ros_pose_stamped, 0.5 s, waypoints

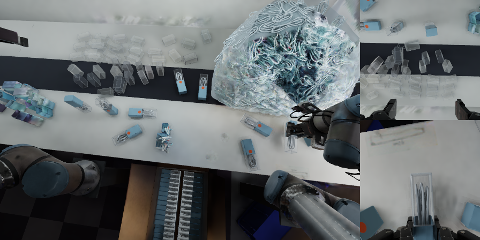R 289 -447 51, -1 -1 -100, 19 98 -1, 31. L 379 535 420, 48 0 -88, 0 100 0, 88. Camera 84 -8 754, 30 9 -95, 12 -99 -6
right_pose: {position: {x: 0.2886, y: -0.4474, z: 0.0514}, orientation: {x: -0.095, y: -0.995, z: 0.003, w: 0.003}}
right_gripper: {position: 0.0308}
left_pose: {position: {x: 0.3786, y: 0.5347, z: 0.4197}, orientation: {x: -0.001, y: 0.969, z: -0.001, w: 0.248}}
left_gripper: {position: 0.0875}

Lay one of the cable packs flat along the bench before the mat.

right_pose: {position: {x: 0.2894, y: -0.4475, z: 0.1278}, orientation: {x: -0.095, y: -0.995, z: 0.003, w: 0.002}}
right_gripper: {position: 0.0167}
